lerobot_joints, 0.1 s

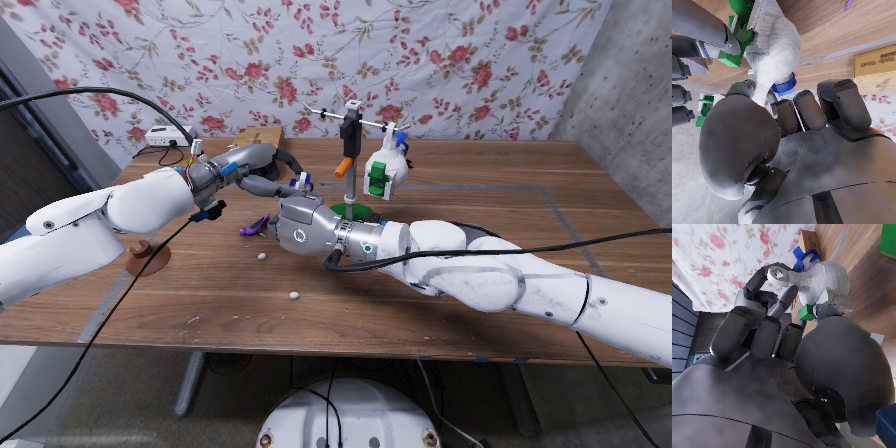R joints -27 -43 -66 -111 -119 4 -3, 512 111 133, 89 22 -40, 4 -91 -40, 18, tips -37 -147 233, -38 -177 234, -13 -138 139, 5 -143 129, 24 -148 124. L joints 42 59 34 -107 9 -1 -3, 567 106 161, 9 -64 -77, 100 4 8, 20, tips -54 153 223, -54 183 224, -25 148 130, -6 152 122, 13 163 111. Camera 111 24 538, 69 1 -73, 0 -100 -1
{"right_j1.pos": -26.5, "right_j2.pos": -42.9, "right_j3.pos": -65.6, "right_j4.pos": -111.1, "right_j5.pos": -118.9, "right_j6.pos": 3.7, "right_j7.pos": -2.7, "right_grip.pos": 19, "right_thumb_x.pos": -37.5, "right_thumb_y.pos": -147.5, "right_thumb_z.pos": 233.1, "right_index_x.pos": -38.5, "right_index_y.pos": -176.8, "right_index_z.pos": 234.4, "right_middle_x.pos": -12.8, "right_middle_y.pos": -138.3, "right_middle_z.pos": 139.2, "right_ring_x.pos": 5.1, "right_ring_y.pos": -143.4, "right_ring_z.pos": 129.3, "right_little_x.pos": 24.2, "right_little_y.pos": -148.4, "right_little_z.pos": 123.5, "left_j1.pos": 42.2, "left_j2.pos": 58.5, "left_j3.pos": 33.6, "left_j4.pos": -106.6, "left_j5.pos": 8.8, "left_j6.pos": -1.2, "left_j7.pos": -2.8, "left_grip.pos": 21, "left_thumb_x.pos": -54.3, "left_thumb_y.pos": 152.9, "left_thumb_z.pos": 223.0, "left_index_x.pos": -54.0, "left_index_y.pos": 182.8, "left_index_z.pos": 224.1, "left_middle_x.pos": -24.9, "left_middle_y.pos": 147.8, "left_middle_z.pos": 130.0, "left_ring_x.pos": -5.8, "left_ring_y.pos": 152.2, "left_ring_z.pos": 122.3, "left_little_x.pos": 12.5, "left_little_y.pos": 162.8, "left_little_z.pos": 111.0}

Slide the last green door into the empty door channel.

{"right_j1.pos": -26.3, "right_j2.pos": -42.9, "right_j3.pos": -65.5, "right_j4.pos": -111.2, "right_j5.pos": -118.5, "right_j6.pos": 4.4, "right_j7.pos": -2.4, "right_grip.pos": 39, "right_thumb_x.pos": -41.6, "right_thumb_y.pos": -138.9, "right_thumb_z.pos": 236.0, "right_index_x.pos": -39.9, "right_index_y.pos": -180.8, "right_index_z.pos": 235.7, "right_middle_x.pos": -12.8, "right_middle_y.pos": -138.4, "right_middle_z.pos": 139.1, "right_ring_x.pos": 5.0, "right_ring_y.pos": -143.4, "right_ring_z.pos": 129.3, "right_little_x.pos": 24.2, "right_little_y.pos": -148.4, "right_little_z.pos": 123.5, "left_j1.pos": 42.2, "left_j2.pos": 58.5, "left_j3.pos": 33.6, "left_j4.pos": -106.6, "left_j5.pos": 8.7, "left_j6.pos": -1.4, "left_j7.pos": -2.8, "left_grip.pos": 0, "left_thumb_x.pos": -54.5, "left_thumb_y.pos": 152.7, "left_thumb_z.pos": 223.1, "left_index_x.pos": -53.7, "left_index_y.pos": 182.1, "left_index_z.pos": 223.9, "left_middle_x.pos": -24.9, "left_middle_y.pos": 147.8, "left_middle_z.pos": 130.0, "left_ring_x.pos": -5.8, "left_ring_y.pos": 152.2, "left_ring_z.pos": 122.3, "left_little_x.pos": 12.5, "left_little_y.pos": 162.8, "left_little_z.pos": 111.0}
